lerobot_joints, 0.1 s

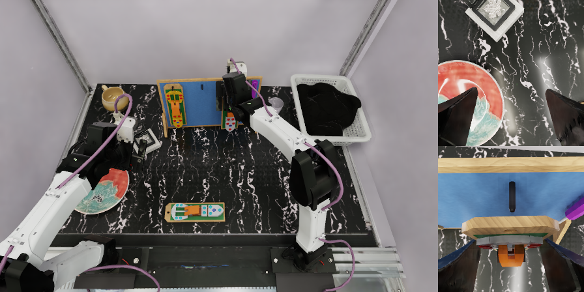R joints 28 114 97 -18 19 13, 509 -83 199, 85 8 -52, 9 -100 -1, 68. L joints -12 63 50 -34 -2 3, 287 251 166, 68 -11 -72, -22 -97 -6, 84. Camera -124 -21 889, 54 -2 -84, 0 -100 2
{"right_j1.pos": 28.5, "right_j2.pos": 113.7, "right_j3.pos": 97.3, "right_j4.pos": -18.0, "right_j5.pos": 19.3, "right_j6.pos": 13.4, "right_grip.pos": 81, "left_j1.pos": -11.9, "left_j2.pos": 62.7, "left_j3.pos": 50.4, "left_j4.pos": -34.3, "left_j5.pos": -1.8, "left_j6.pos": 2.9, "left_grip.pos": 99}

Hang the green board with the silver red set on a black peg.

{"right_j1.pos": 28.2, "right_j2.pos": 113.3, "right_j3.pos": 94.8, "right_j4.pos": -14.8, "right_j5.pos": 19.1, "right_j6.pos": 13.2, "right_grip.pos": 66, "left_j1.pos": -11.9, "left_j2.pos": 62.7, "left_j3.pos": 50.4, "left_j4.pos": -34.3, "left_j5.pos": -1.8, "left_j6.pos": 2.9, "left_grip.pos": 100}
